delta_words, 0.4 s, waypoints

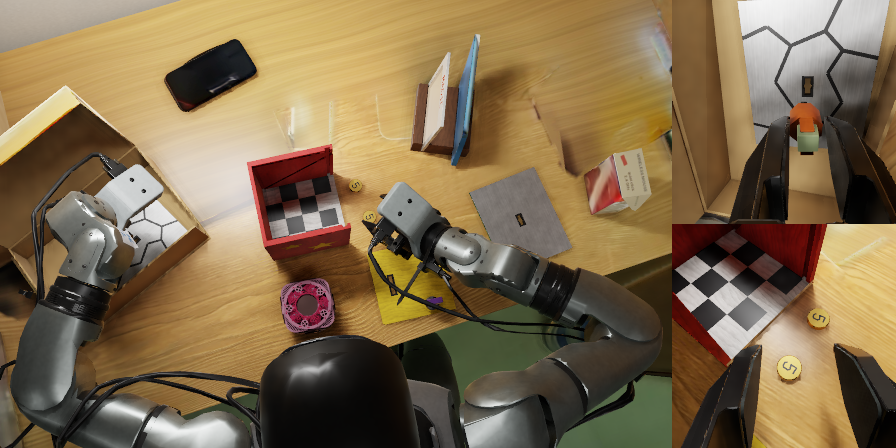R 58 885 189, -65 59 48, 60 -1 80, 37. L -293 863 154, -5 99 10, 72 10 -69, 17. Camera 942, 0 98 19, 100 0 0

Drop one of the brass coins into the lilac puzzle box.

R down 27 near 5 tipnear 3 tipright 3 open 1 L right 0 close 17
